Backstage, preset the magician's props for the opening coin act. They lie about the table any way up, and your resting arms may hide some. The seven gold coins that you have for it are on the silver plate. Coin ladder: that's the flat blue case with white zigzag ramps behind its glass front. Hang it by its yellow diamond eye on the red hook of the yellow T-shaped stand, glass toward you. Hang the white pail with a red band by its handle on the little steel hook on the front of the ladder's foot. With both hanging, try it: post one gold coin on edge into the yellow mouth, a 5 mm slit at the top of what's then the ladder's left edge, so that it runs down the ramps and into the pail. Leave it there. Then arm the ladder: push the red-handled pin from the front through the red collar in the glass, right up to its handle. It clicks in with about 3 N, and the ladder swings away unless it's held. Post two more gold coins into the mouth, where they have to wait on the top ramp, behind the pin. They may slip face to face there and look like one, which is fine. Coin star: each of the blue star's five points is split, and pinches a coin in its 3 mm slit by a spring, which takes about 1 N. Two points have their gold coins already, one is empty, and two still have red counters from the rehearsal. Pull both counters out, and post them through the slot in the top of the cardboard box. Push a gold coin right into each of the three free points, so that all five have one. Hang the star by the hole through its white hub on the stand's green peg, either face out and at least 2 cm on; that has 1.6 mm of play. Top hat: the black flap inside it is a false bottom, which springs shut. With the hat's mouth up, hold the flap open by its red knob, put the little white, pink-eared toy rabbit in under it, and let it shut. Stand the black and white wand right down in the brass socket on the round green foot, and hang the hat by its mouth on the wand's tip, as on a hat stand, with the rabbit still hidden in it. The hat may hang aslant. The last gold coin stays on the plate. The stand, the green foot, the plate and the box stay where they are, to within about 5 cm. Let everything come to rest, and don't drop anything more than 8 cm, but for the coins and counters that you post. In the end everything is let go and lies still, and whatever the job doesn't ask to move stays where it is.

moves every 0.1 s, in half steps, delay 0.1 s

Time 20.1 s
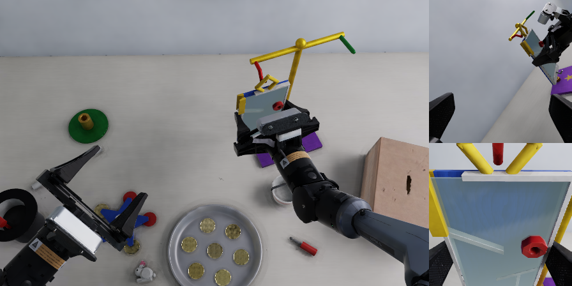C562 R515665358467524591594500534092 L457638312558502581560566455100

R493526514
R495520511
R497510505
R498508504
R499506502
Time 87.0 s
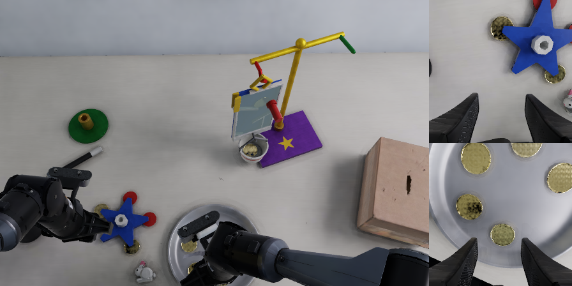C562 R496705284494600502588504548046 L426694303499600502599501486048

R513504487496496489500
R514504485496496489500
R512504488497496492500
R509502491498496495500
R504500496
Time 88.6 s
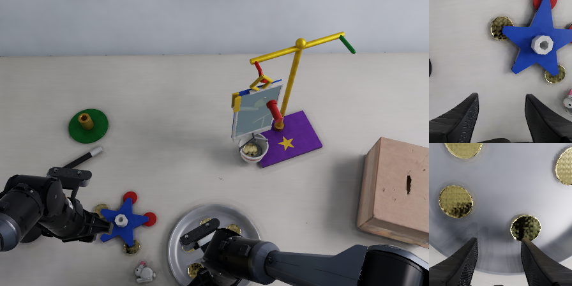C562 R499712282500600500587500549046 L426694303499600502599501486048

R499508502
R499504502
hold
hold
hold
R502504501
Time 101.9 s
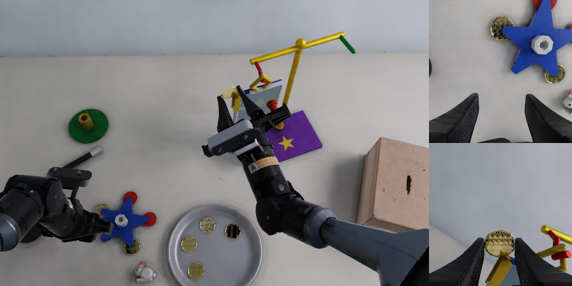C562 R502645353466494594586459528032 L426694303499600502599501486048

R516512503
R513514502
R506514501
R504514500
R501514498
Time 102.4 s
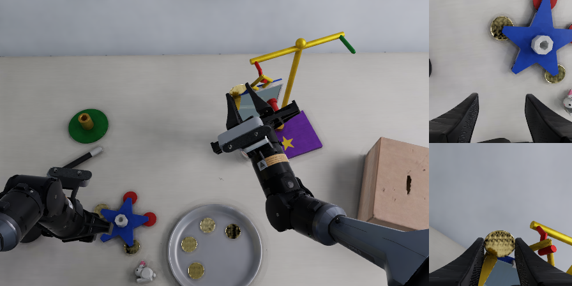C562 R505645355466494594586459529032 L426694303499600502599501486048

R499514497
R499514497
R499514497
R499514497
R499512497
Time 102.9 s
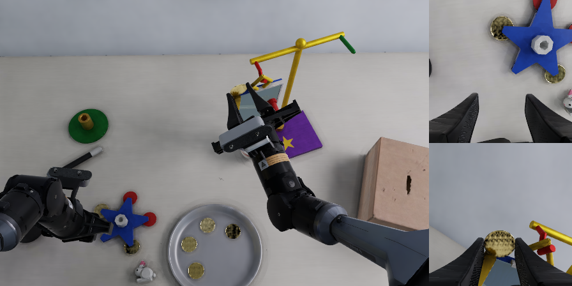C562 R505646354465494594586459529032 L426694303499600502599501486048

R499510497
R499508497
hold
hold
hold
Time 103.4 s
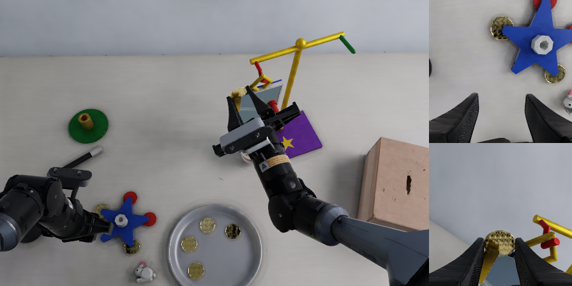C562 R505647354465497594586459531032 L426694303499600502599501486048

hold
hold
hold
hold
hold
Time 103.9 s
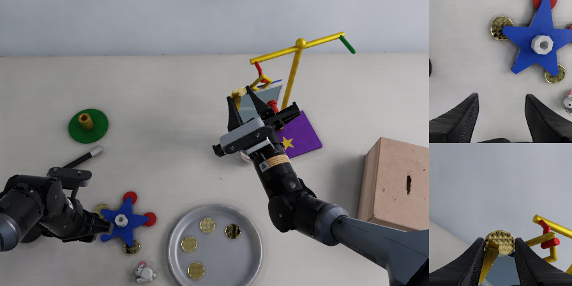C562 R505647354465497594586459531032 L426694303499600502599501486048

hold
hold
R502498501501500498514
R502498501501500498509
hold
R504496502
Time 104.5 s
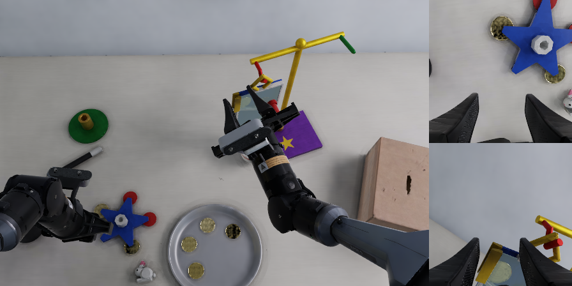C562 R504647354464497593585459531041 L426694303499600502599501486048

R504496502
R504498502
R504498502
R504498502
R504498502
R504498502
R504498502
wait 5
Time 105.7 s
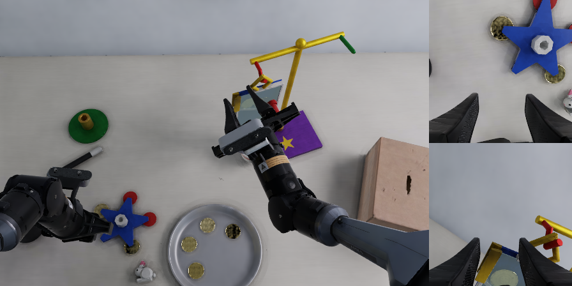C562 R504647354464497593585458531041 L426694303499600502599501486048

hold
hold
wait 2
R504498493 L503500504499508502500
R506500483 L504500504498516504500
R512500466 L509502509496534507500
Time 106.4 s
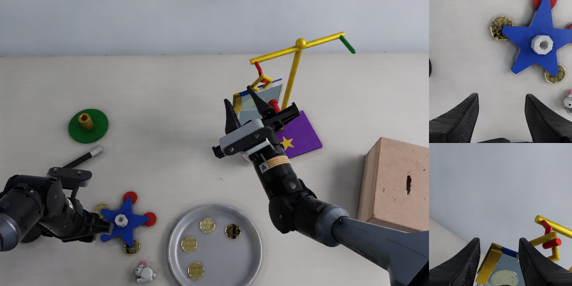C562 R505647353464497593585458532041 L426694303499600502599501484048

R516502450 L516502512495550511500
R510506452 L520504519492572516500
R497514456 L524504523490586520500
R486518471496496498500 L528506525488594521500
R482516482496496498500 L532506525488596521500
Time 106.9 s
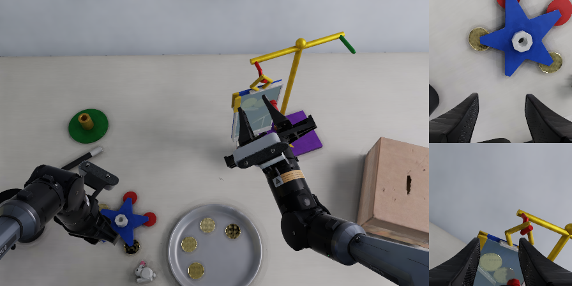C562 R511645347467494594587459527041 L431695306490600499579507440048

R481516488496494498500 L535506524487598522500
R481516488495494497500 L537506525487598522500
R481516488495494497500 L539504526486598524500
R480516490496494496500 L541504525486596524500
R482516491495494497500 L539504521489584523500
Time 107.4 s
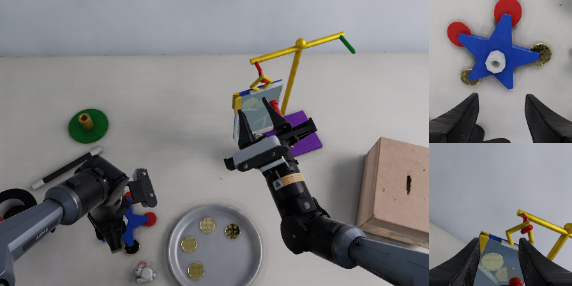C562 R510645346467494594587459528041 L441697311475597502516506401048

R487514494 L536504518489574522500
R493512496 L526502515492554516500
R496508500 L519502512494538513500
R497506501 L507500508496522509500
L502500505497512505500
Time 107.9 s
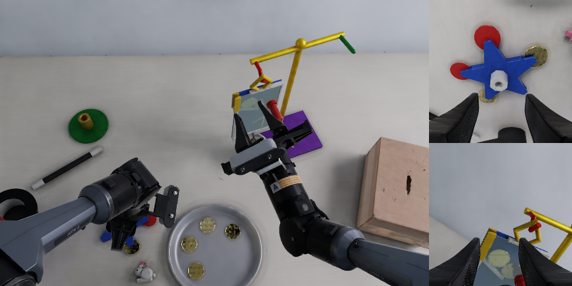C562 R509647345465496594586459530041 L446698312469595506485502401048

L500500504500506504500
L500500504
L500500504
hold
hold
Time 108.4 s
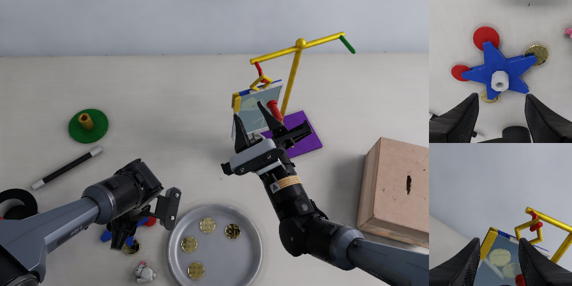C562 R509647345465497594586458530041 L445698313468594507483501402048

hold
hold
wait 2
L497506501
L495514502
L489528504
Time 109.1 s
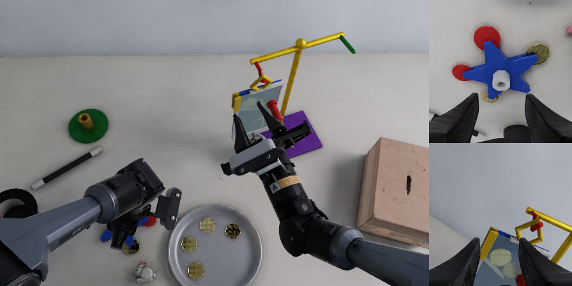C562 R509647345465497594586459530041 L445698313467594507482501402048

L487542505
L481554502
L477558502
L481548502
L486538502
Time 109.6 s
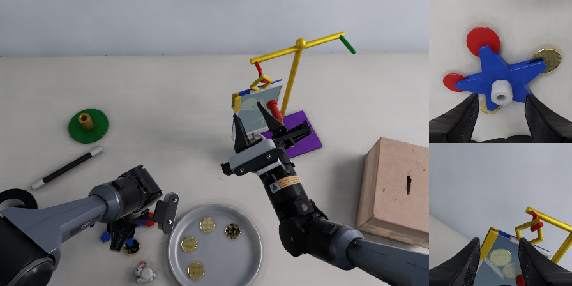C562 R509647345465497594586459530041 L443707314466594507481500402048

L488526501
L491518500
L492512498
L495508497
L496508496
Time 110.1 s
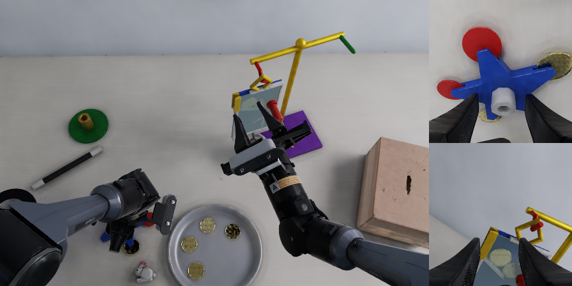C562 R509647345465497594586459530041 L442710314467594508481501402048

L496506496
L496506496
L495504497
L496504498
hold
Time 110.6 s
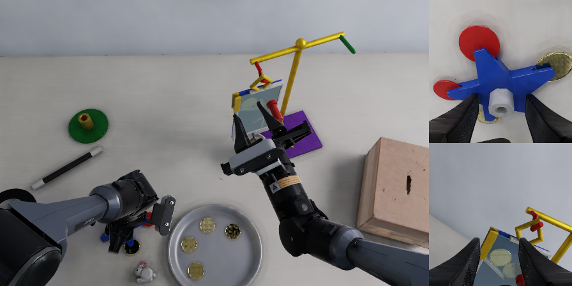C562 R509647345465497594586459530041 L441711314467594507482501402048

hold
hold
hold
L500500500499500502464
L500500500499500502464
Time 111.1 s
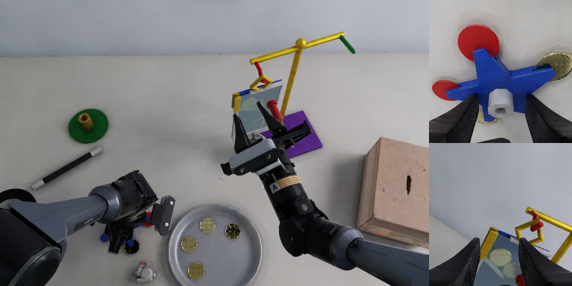C562 R509647345465497594586459530041 L441711314467594507482501402034

L500498500500500500479
L501498498498500499490
L501500498497500501489
L500500500500500500489
R504502496496500504482 L500492500
R508506493490502511482 L500484500
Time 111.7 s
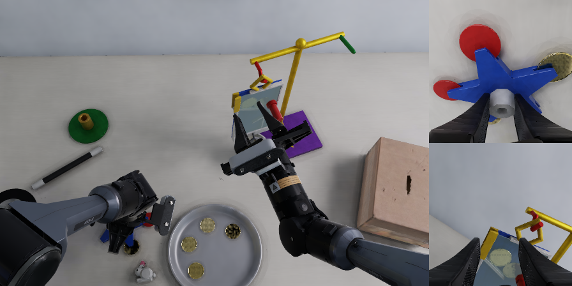C562 R509647345465497594586460531027 L441711314467594507482501402024

R517516484475502523492 L503468504500502500490
R525522477463502535500 L505454507501506498490
R530534461447502549500 L517446524507518495490
R532544449437502560500 L526444537513528491490
R529552436431504567500 L543454557520546487490
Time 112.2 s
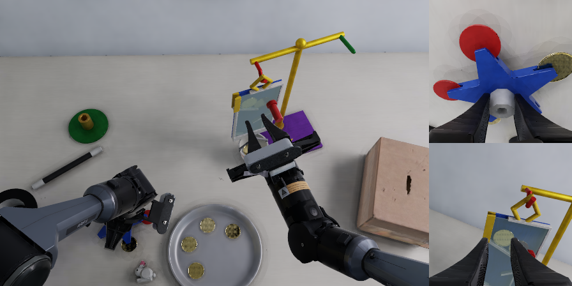C562 R514652340466512593593490535023 L442704316468594511474502403024

R525554427428504569500 L557462570525562486490
R516552419428506569500 L576470582532578485490
R509550413428506569500 L594470586537588483490
R502542419436504562500 L606466575539592484490
R499534426442502554500 L610464561538594485490
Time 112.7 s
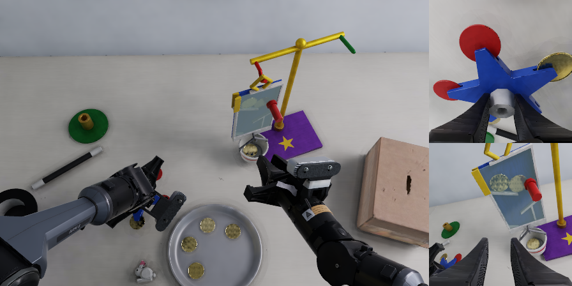C562 R517662324459538583585549520023 L455700330489592538433521429024

R495524442458502540500 L615460543537594487490
R497516456472500526500 L618454532539594488490
R499508475484500514500 L622448515541594489490
R498502486492500507500 L623444503541594489490
R497500492 L623440489540590486490
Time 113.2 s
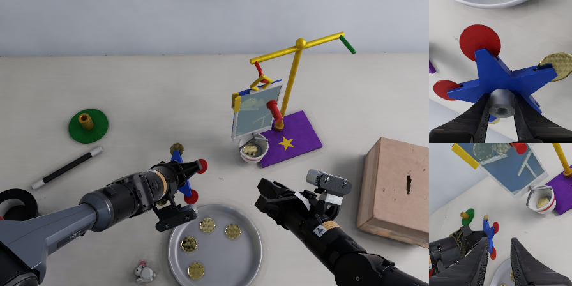C562 R517665316453545576574567507023 L476695336525580554407536489024

R496498494 L622434480542588483490
R498498495 L613426475535576470490
R498496495 L603420473526568461490
R499498497 L579422476511550454490
L558426482502536452490
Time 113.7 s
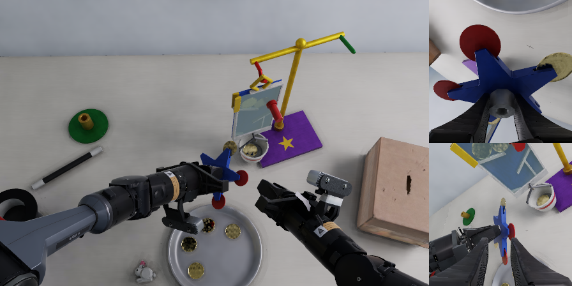C562 R517665316452545576574567506023 L497683332567560544426550544024

L539438488495524460490
L529448492492516467490
L520462496495510479490
L514470498498506486490
L512476499500504491490
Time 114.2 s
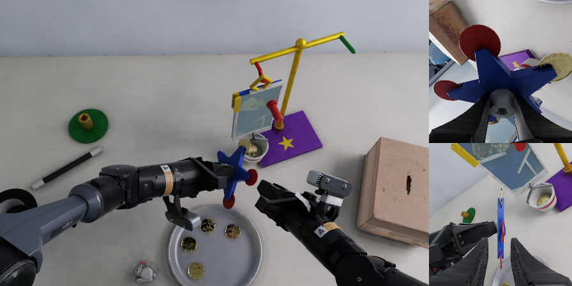C562 R517665315452545575574567506023 L500679330578552536437562547024

L511478501502502492490
L511478501502502492490
L511478501502502492490
L509480500501502494490
L506484501
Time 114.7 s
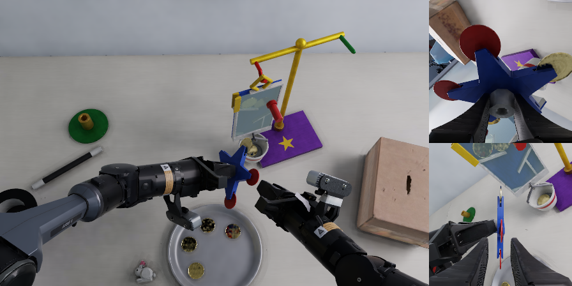C562 R517665315452545575574567506023 L501677330579550535439563548024

L502490501
L500494500
L500496500
hold
hold
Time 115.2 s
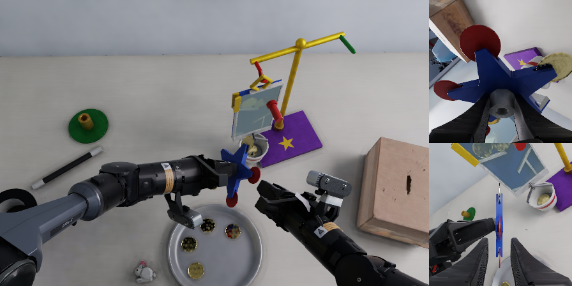C562 R517665315452545575574567506023 L502676330580549535440564548024

hold
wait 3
R498502504
R495502506
R491506513
R488512521
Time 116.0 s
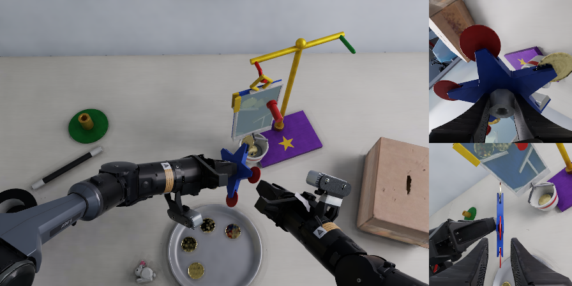C562 R516665315451545575573568507023 L502676330580549535440564548024

R484512528
R481510533
R484506532
R488502530
R493498523
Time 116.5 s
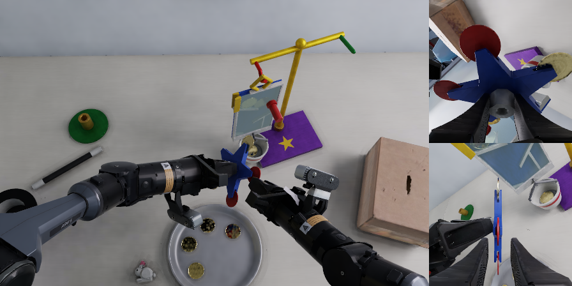C562 R513669319451547573574567506023 L502676330580549535440564548024

R495496520
R497494516
R500494513
R500492513
R501492512
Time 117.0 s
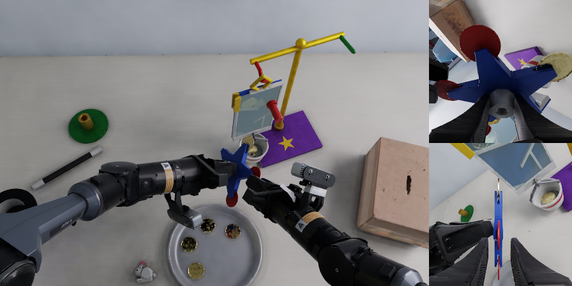C562 R512670320451547573574567506023 L502676330580549535440564548024

R501494512
R500494509
R499496506
hold
hold
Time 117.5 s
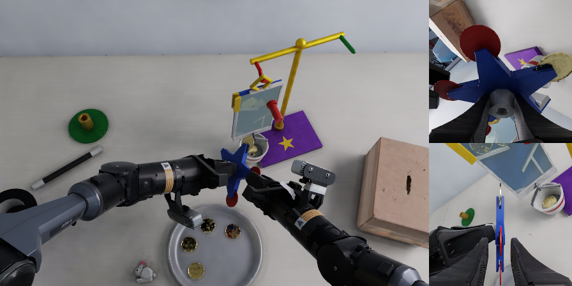C562 R512669321452545575574567507023 L502676330580549535440564548024

hold
hold
R502500501500498500477
R502500501500498500477
R501502498500498500492
R497502496
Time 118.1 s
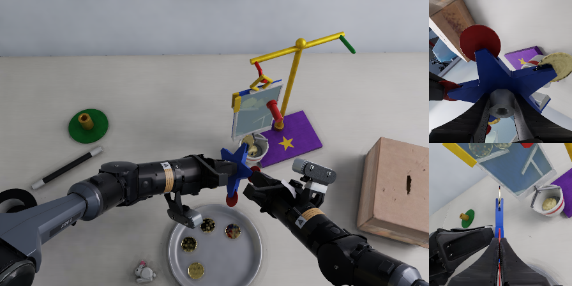C562 R512668322452545575573567507001 L501676331580549535440564548024

R497502496
R497502496
R499502497
R499502497
R499502497
hold
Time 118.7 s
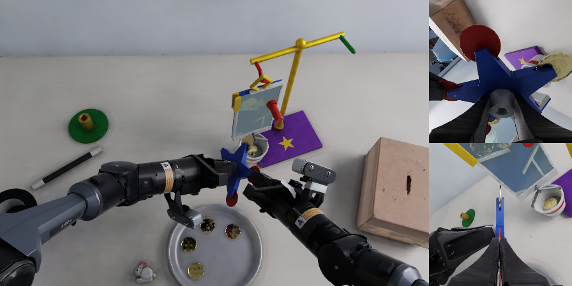C562 R512669322451545575574567507001 L501676331580549535440564548024

hold
R504500497
R504500497
R507496495
R508492493
R514488489
R519484489
R523480489
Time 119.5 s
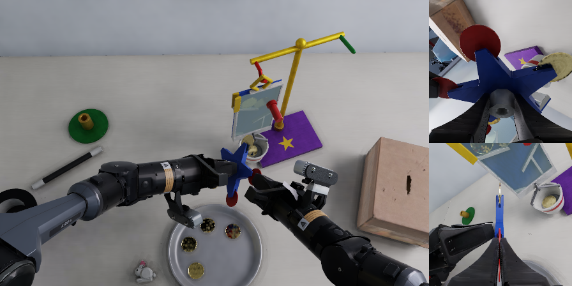C562 R513668320451546574574567507001 L502676331580549535440564548024

R526478488501504498500
R531480495498500495500
R535484502496498489500
R547490519494492481500
R555490534494488472500
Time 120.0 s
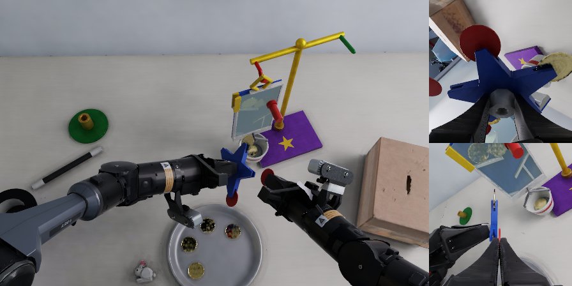C562 R521665321453551572578562506001 L502676331580549535440564548024

R585504540485488463500
R610518539479488456500
R638536523468494451500
R654544509463498448500
R664544494459506453500
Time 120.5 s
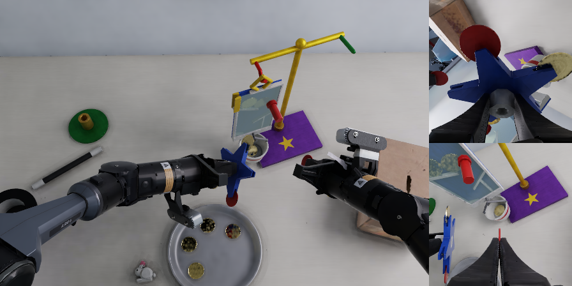C562 R544668327468573561592540501001 L502676331580549535440564548024

R667544487456514458500
R667540478455520464500
R665538472456526467500
R646530467462526472500
R626524466467524477500
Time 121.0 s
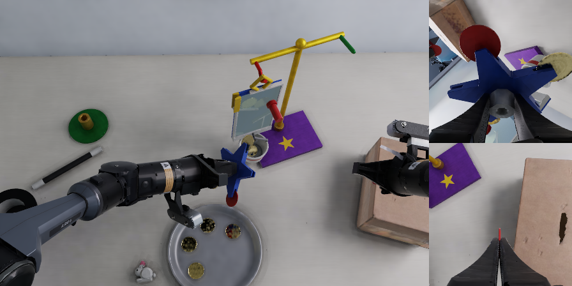C562 R579676323497593537598511481001 L502676331580549535440564548024

R589514473474518485500
R563508480483514489500
R532504489491510496500
R515502496496506498500
R504500500
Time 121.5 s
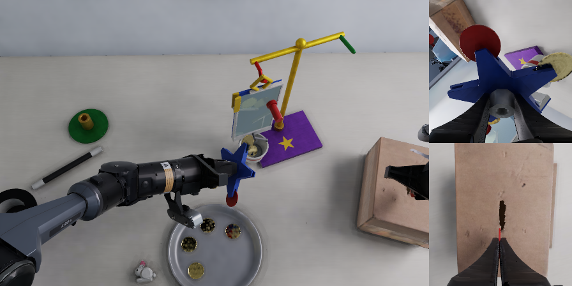C562 R591678319507596526596500472001 L502676331580549535440564548024

hold
hold
hold
R504502506
R506504510
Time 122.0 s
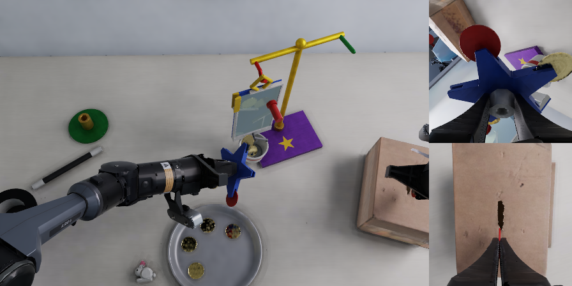C562 R592678319508596526596500471001 L502676331580549535440564548024

R508510520
R509514527
R509520531
R510524534
R507526526
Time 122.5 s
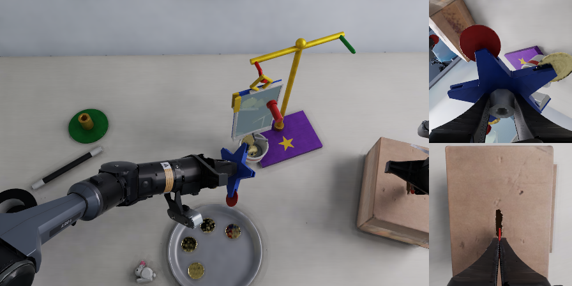C562 R593683323507597524596500471001 L502676331580549535440564548024

R505526521
R503522513
R500524504
R499520502
R499516502
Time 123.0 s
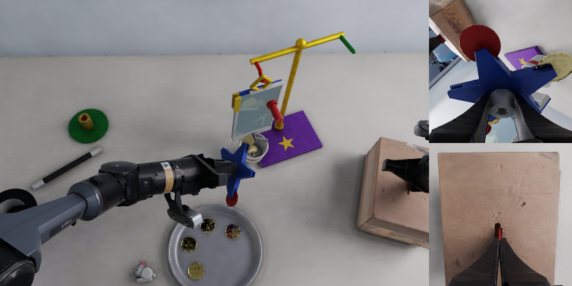C562 R594686325508597525596500471001 L502676331580549535440564548024

R499510502
R499506502
R499504502
hold
hold
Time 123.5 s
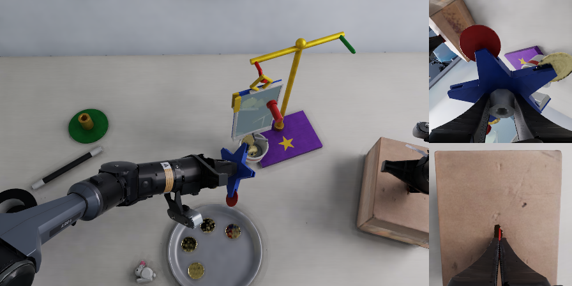C562 R594687325508596525596500471001 L502676331580549535440564548024

hold
hold
R498500499500498500522
R498500499500498500522
R498500499500498500513
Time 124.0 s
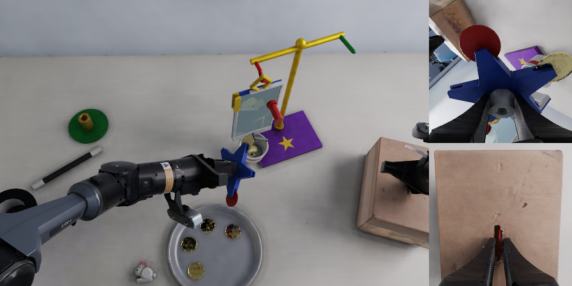C562 R594688325508596525596500471021 L502676331580549535440564548024

hold
hold
hold
R500492500 L513502495499500497490
R500484500 L526504493497502496490
R491468500501498503500 L556510481491504491490
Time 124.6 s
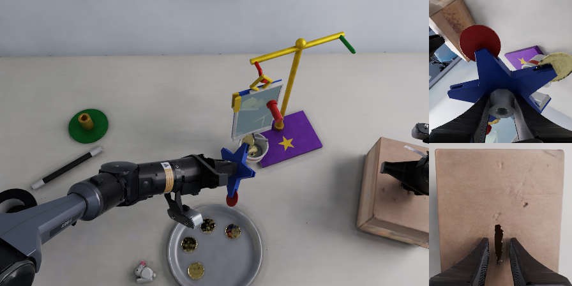C562 R594688325507596525596500472022 L503676330580549535440564548024

R483454498503494504500 L582514474485508486490
R456438494503484508500 L613512473478504478490
R431432491504476511500 L632510476472498471490
R397436483507464517500 L643504495460484463490
R374444476509456522500 L644500515452474456490
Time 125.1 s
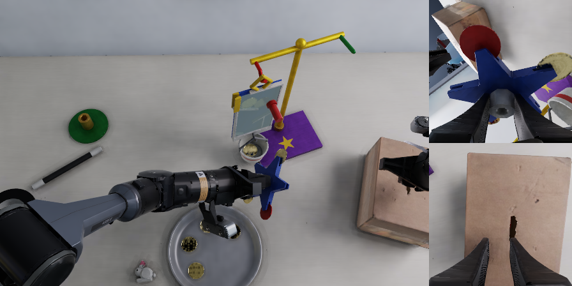C562 R583676324497596529599508485022 L527682325587542527451580534024

R376456470509456522500 L638498541442460451490
R387470467505460521500 L631498556437452447490
R417484470504470515500 L609502551438454449490
R441490475502478510500 L588508543443460456490
R466494483502486505500 L561508530456472467490
